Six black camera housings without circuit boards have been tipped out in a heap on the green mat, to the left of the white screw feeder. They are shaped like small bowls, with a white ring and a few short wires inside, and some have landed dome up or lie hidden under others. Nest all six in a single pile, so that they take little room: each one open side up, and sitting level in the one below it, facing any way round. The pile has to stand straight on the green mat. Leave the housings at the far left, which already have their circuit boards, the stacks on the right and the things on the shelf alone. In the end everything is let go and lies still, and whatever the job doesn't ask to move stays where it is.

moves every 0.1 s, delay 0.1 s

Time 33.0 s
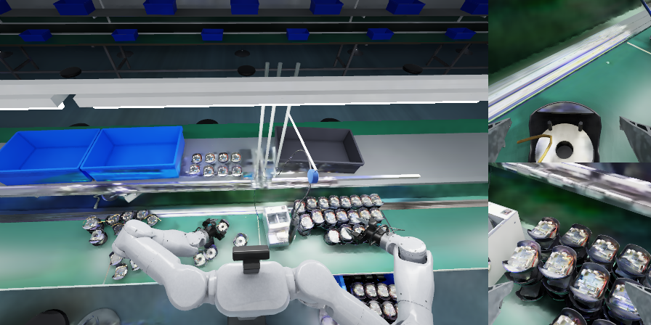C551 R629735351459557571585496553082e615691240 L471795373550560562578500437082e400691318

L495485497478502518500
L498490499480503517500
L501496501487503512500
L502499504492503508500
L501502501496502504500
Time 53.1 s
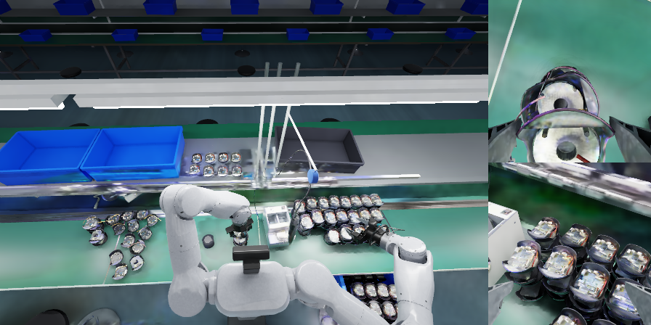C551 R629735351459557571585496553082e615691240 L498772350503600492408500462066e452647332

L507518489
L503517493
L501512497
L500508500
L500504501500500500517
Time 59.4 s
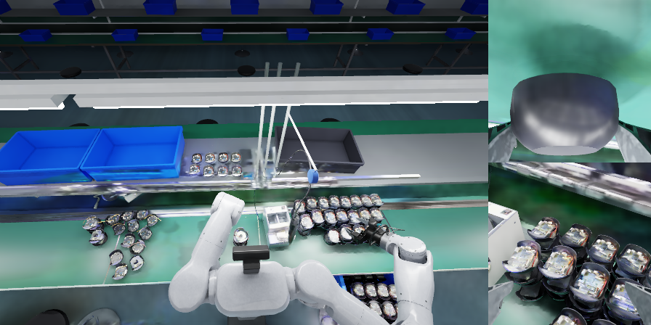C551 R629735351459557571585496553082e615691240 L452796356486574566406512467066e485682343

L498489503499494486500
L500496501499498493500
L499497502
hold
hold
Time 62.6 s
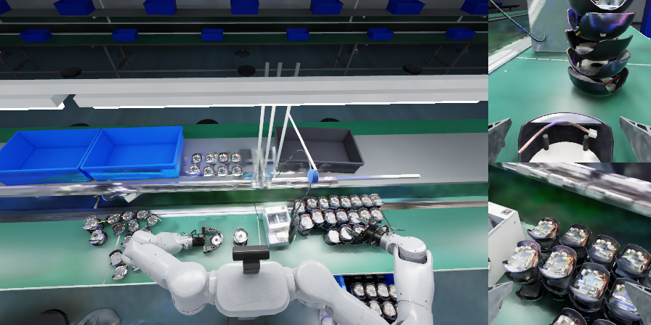C551 R629735351459557571585496553082e615691240 L470801355595526520521500402082e400711314

hold
L499496501
L498491500
L495481500499500506500
L492475498497500513500e475469463
L489473501496499521500e473465450
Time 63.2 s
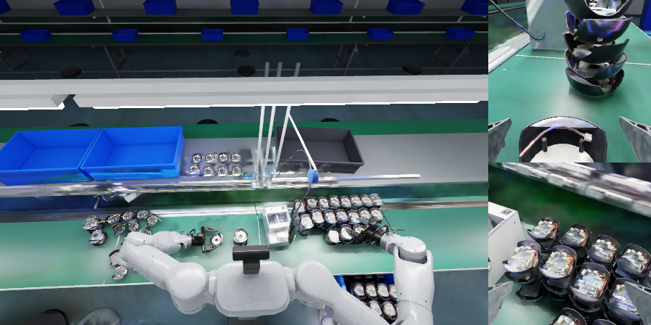C551 R629735351459557571585496553082e615691240 L468798354592533518520499402082e397706310

L487477503496498528500
L489481504496499530500
L490484503496500530500
L493490501496500528500
L497494502497500525500
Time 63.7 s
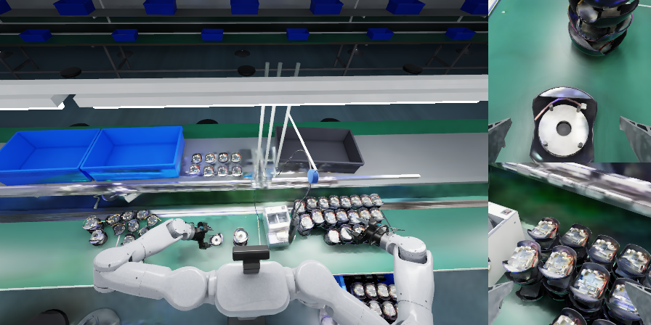C551 R629735351459557571585496553082e615691240 L460792353561578513523498403082e389694293

L501499501498501517500
L504501501499502511500
L502502500499501505500
L503499500e500503502
hold
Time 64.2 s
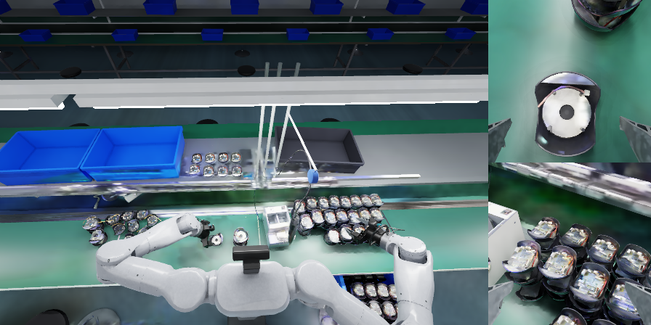C551 R629735351459557571585496553082e615691240 L460792353541591510522500403082e390691298

hold
hold
hold
L503503501500502501500
L507505502500503501500
L512512502500504500500
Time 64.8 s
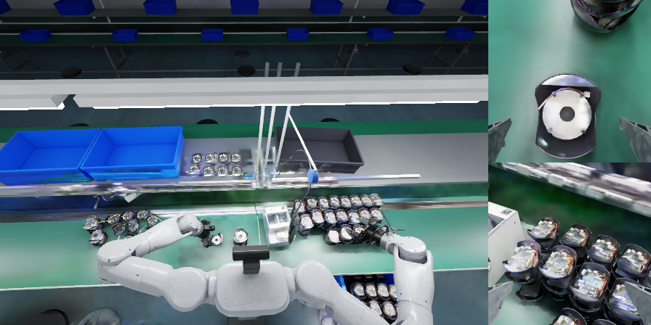C551 R629735351459557571585496553082e615691240 L460793353541591509521500402082e391692299

L514518502500503500500
L512520501
L511518500
L509516500
L509515499
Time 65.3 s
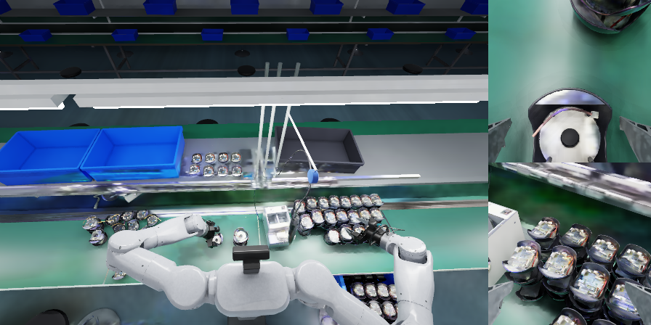C551 R629735351459557571585496553082e615691240 L465800355541591508518501402082e394694308

L507511500
L505507499
L503503500499500499494
L502501500499500499494
L501500500500500500488
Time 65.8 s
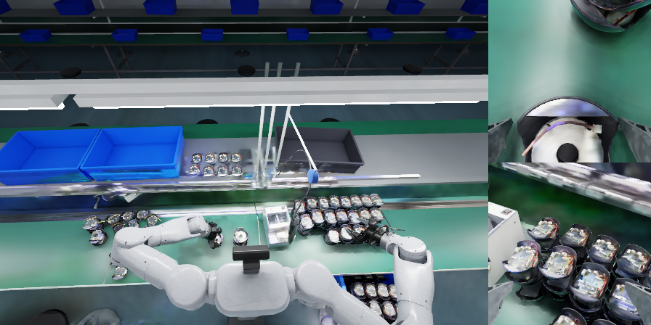C551 R629735351459557571585496553082e615691240 L467805355541591508518500402080e396696311

L502500499500501500488
L502500499500501500488
L501500500500500500488
L501500500500500500488
L501500500500500500494
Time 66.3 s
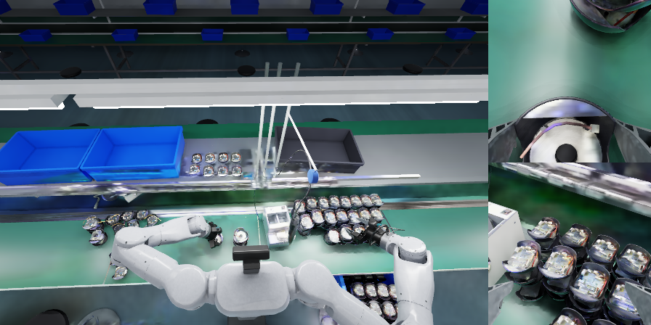C551 R629735351459557571585496553082e615691240 L468805355541591507518500402067e396696312

L500495500500500500494
L500491500500500500494
L500478501500500500504
L501467501
L511453501
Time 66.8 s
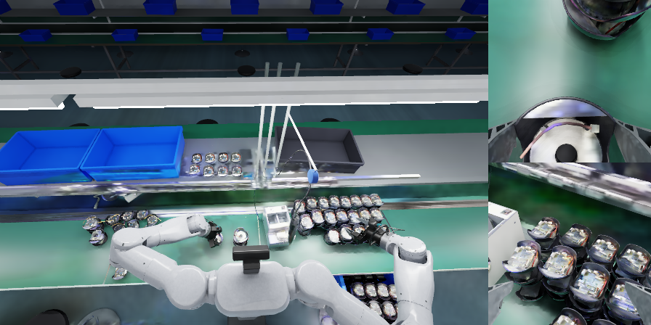C551 R629735351459557571585496553082e615691240 L468799354541591506518499402067e395694310

L519445500
L528443499
L532445498e501492500
L534454497e504494508
L535461497
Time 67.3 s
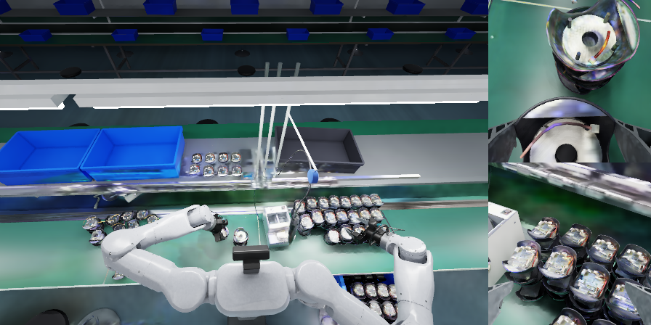C551 R629735351459557571585496553082e615691240 L479774353541591507519499402067e394688307

L528477497
L521488499
L510497499
L503499499
hold
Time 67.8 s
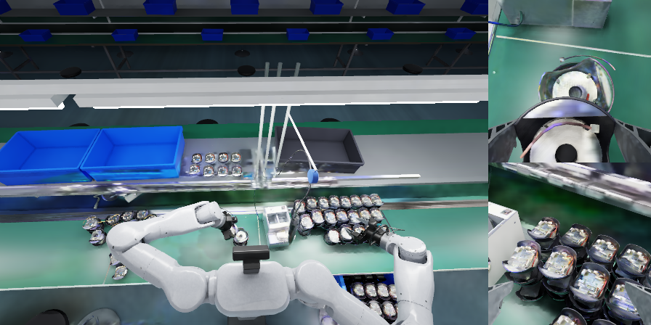C551 R629735351459557571585496553082e615691240 L489765352541591507518500402067e397686313

hold
L505500500
L511500500
L522503499
L529506500
L526510498e520496526
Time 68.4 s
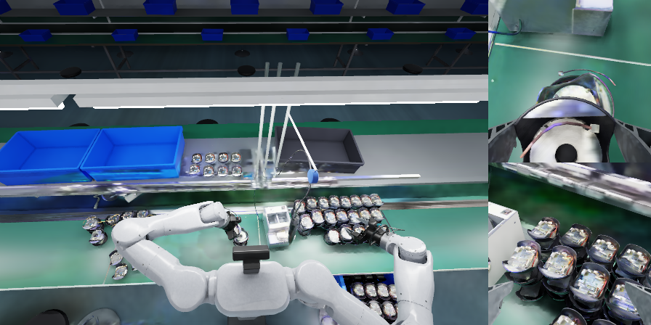C551 R629735351459557571585496553082e615691240 L494766353541591508519500402067e399686317

L520512499e518494521
L510514500
L506514500
L503511499
L501507499e505493505
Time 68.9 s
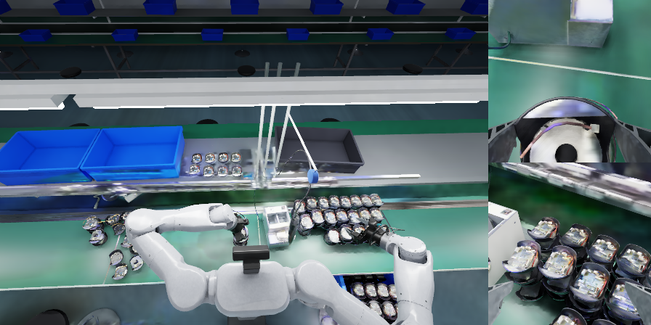C551 R629735351459557571585496553082e615691240 L503772352541591507518500402067e407686326

L500504500500500500517e505489503
L498502501500500501517
L499500501500500500511
hold
hold
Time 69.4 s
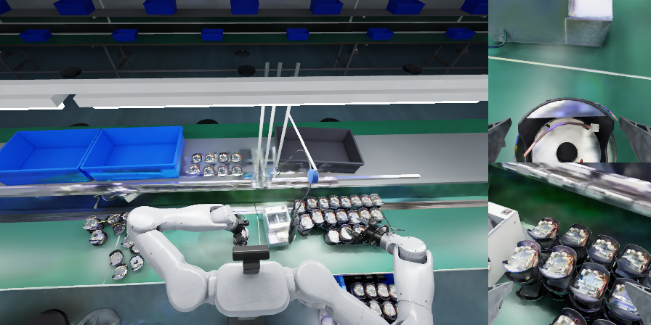C551 R629735351459557571585496553082e615691240 L503773352541591507518499402082e408684327

hold
L498491501
L496482500
L485471498
L473465495
L474473498e481483468
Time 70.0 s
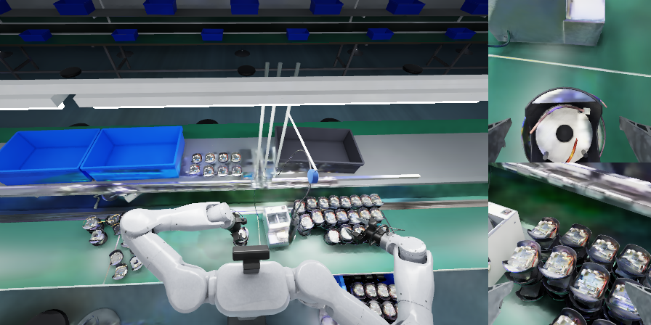C551 R629735351459557571585496553082e615691240 L499765351541591506517499401082e405681323

L480484499e488486476
L489494499
L497498500
hold
hold
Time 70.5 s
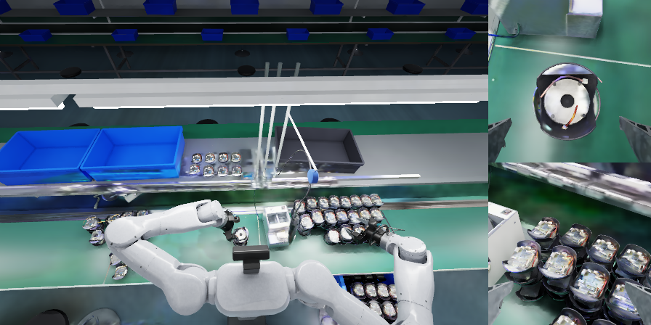C551 R629735351459557571585496553082e615691240 L492759350541591507518499402082e399676314

hold
hold
hold
hold
hold
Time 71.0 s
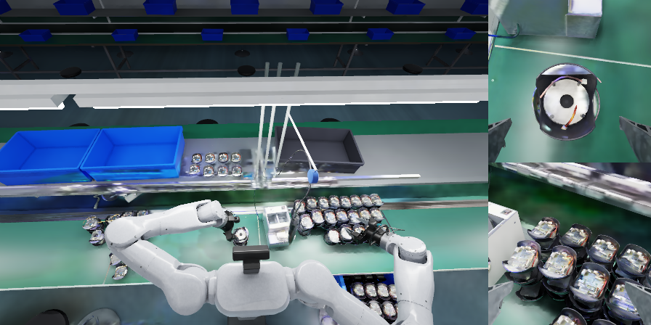C551 R629735351459557571585496553082e615691240 L492759350541591507518499402082e399676314

hold
hold
hold
hold
hold
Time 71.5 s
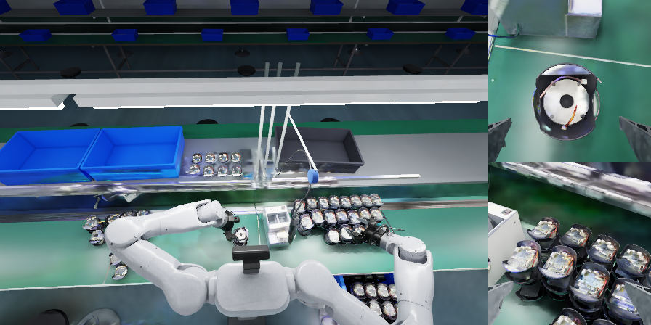C551 R629735351459557571585496553082e615691240 L492759350541591507518499402082e399676314

done
